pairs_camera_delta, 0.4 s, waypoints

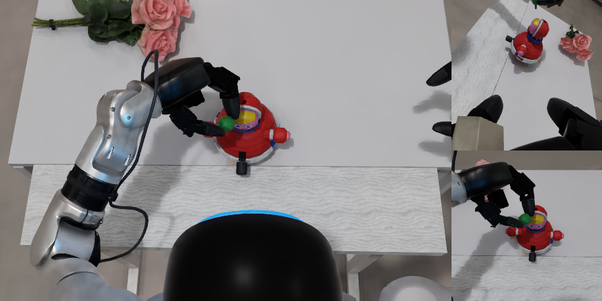R 287 -64 693, -79 9 60, -18 -98 -8, 49, tips -12 47 129, -16 105 126, -48 36 55. L 0 -40 721, 69 63 36, 60 -77 19, 18, tips 17 72 123, 17 96 127, 51 47 52. Camera 845, -6 -35 -93

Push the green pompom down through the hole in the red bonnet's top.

R: position x=+0 y=+0 z=+0 grip=+6 thumb thumb_x=+0 thumb_y=+1 thumb_z=+0 index index_x=+0 index_y=-1 index_z=+0 | L: position x=-1 y=-5 z=-4 rotation rx=+0.6 ry=+0.7 rz=-0.8 grip=-18 index index_x=+0 index_y=+0 index_z=+0 middle middle_x=+0 middle_y=+0 middle_z=+0
